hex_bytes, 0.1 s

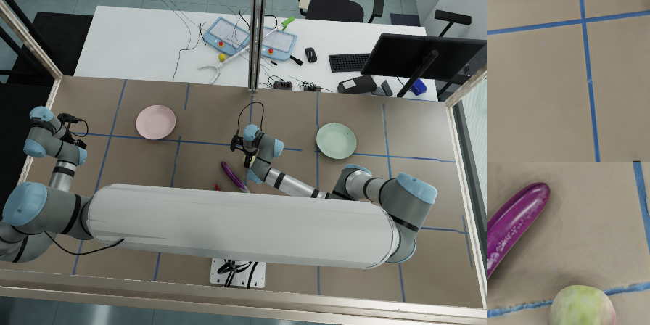R 50 1585 660, 0 100 -1, 27 0 96, 87. L -805 1410 634, -3 100 -3, 98 2 -18, 88. Camera 1645, 1 93 37, 100 -1 0

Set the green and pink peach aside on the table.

7FF80180B8008008000C2800800800800800800000
